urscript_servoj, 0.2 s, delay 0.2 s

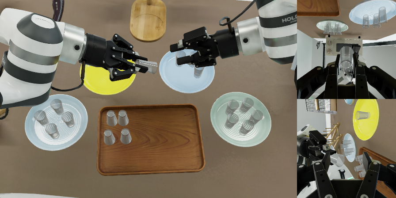R joints 10 7 5 -125 79 115 -38, 496 -57 185, -6 92 -39, 3 -39 -92, 62. L joints -19 -6 -11 -137 -89 130 -58, 451 33 193, 9 -89 -45, 99 11 -1, 27. Camera -16 3 850, 49 1 -87, 6 -100 2
servoj([0.1772, 0.1257, 0.0878, -2.1864, 1.3804, 2.0114, -0.6716]) # right
rq_move(75) # right
servoj([-0.3252, -0.0960, -0.1916, -2.3908, -1.5449, 2.2625, -1.0038]) # left
rq_move(176) # left

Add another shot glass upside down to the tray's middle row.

servoj([0.2248, 0.1495, 0.0739, -2.1019, 1.0216, 2.1795, -0.4221]) # right
servoj([-0.3511, -0.1963, -0.3191, -2.4392, -1.0725, 2.4707, -1.4734]) # left
rq_move(255) # left
